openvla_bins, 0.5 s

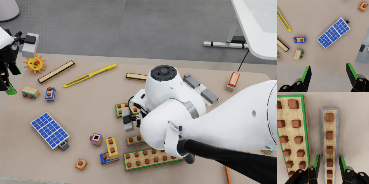R 65 165 793, 0 63 77, -21 -76 62, 48. L -378 -28 633, 0 63 77, 19 76 -62, 81. Camera 738, 0 -64 -77

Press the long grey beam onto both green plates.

127 128 129 128 128 126 1 128 128 128 128 128 128 235
